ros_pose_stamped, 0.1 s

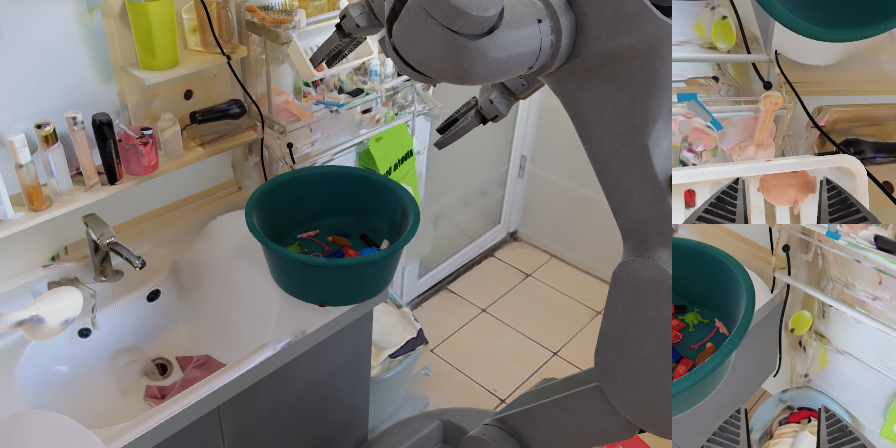R 435 -228 230, 56 39 -73, 64 -76 8, 50. L 635 -57 374, 62 31 -72, -23 95 21, 52. Base. Camera -429 743 876, 65 -51 -57, -62 -79 0
right_pose: {position: {x: 0.4345, y: -0.2284, z: 0.2298}, orientation: {x: -0.869, y: -0.333, z: -0.355, w: 0.088}}
right_gripper: {position: 0.0501}
left_pose: {position: {x: 0.6348, y: -0.0573, z: 0.3741}, orientation: {x: -0.069, y: 0.924, z: 0.142, w: 0.347}}
left_gripper: {position: 0.0525}
base: {forward: 0.0000, left: 0.0000, turn_left: 0.000}

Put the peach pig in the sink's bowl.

right_gripper: {position: 0.0499}
left_pose: {position: {x: 0.6398, y: -0.0545, z: 0.3656}, orientation: {x: -0.069, y: 0.925, z: 0.142, w: 0.346}}
left_gripper: {position: 0.0519}
